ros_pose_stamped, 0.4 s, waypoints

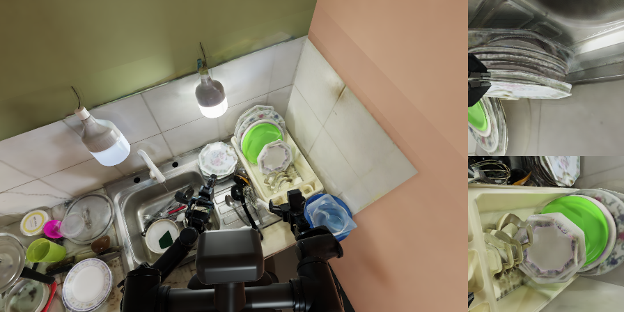R 357 -229 159, 80 12 -58, 16 -99 1, 107. L 495 68 85, 92 -32 -22, 22 -4 97, 4. Camera 15 -22 1194, 47 -1 -88, -5 -100 -2
right_pose: {position: {x: 0.3569, y: -0.2290, z: 0.1590}, orientation: {x: -0.887, y: -0.073, z: -0.455, w: 0.029}}
right_gripper: {position: 0.1066}
left_pose: {position: {x: 0.4946, y: 0.0681, z: 0.0849}, orientation: {x: 0.631, y: 0.462, z: 0.352, w: 0.514}}
left_gripper: {position: 0.0039}

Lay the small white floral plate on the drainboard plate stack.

left_pose: {position: {x: 0.4924, y: 0.0686, z: 0.0850}, orientation: {x: 0.631, y: 0.462, z: 0.352, w: 0.514}}
left_gripper: {position: 0.0189}
